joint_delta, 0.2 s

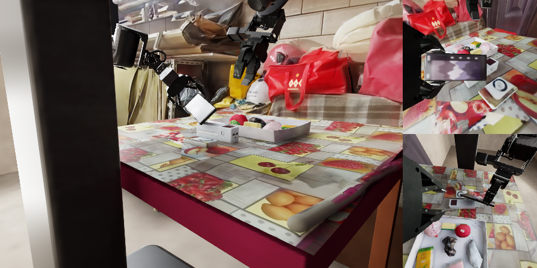R joints -69 -28 92 -94 -27 62 69, 368 -73 195, -42 17 -89, 90 0 -43, 45. L joints -4 51 -67 -119 -63 33 -29, 329 93 107, 61 -36 -71, -54 47 -70, 73. Camera -368 -541 203, 74 64 -21, 66 -75 0

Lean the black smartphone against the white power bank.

R504514495509497505496500 L555435509515460582551459
